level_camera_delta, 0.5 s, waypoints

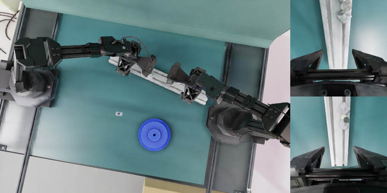R 190 1035 147, -4 100 3, 42 -1 91, 73. L -78 1060 270, -2 100 0, -43 -1 -90, 73. Camera 1115, 0 99 11, 100 0 0

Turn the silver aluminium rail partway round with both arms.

R506510497496500496501 L498491502500500498500
